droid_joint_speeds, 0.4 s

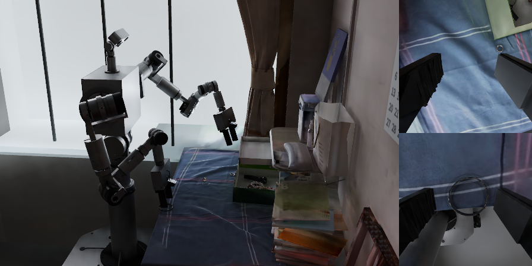R joints 107 -105 -101 -115 -3 120 37, 205 -205 37, 14 -3 -99, -8 -100 2, 72. L joints 43 76 -58 -101 -36 100 -44, 465 250 143, 32 -13 -94, -35 -94 1, 64. Camera 512 -1773 921, -10 93 -34, 99 11 0

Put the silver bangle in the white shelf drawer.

[0.01, 0.13, -0.04, -0.01, 0.23, -0.01, 0.19, 0.01, 0.00, 0.00, 0.00, 0.00, 0.00, 0.00, 0.00, 0.11]
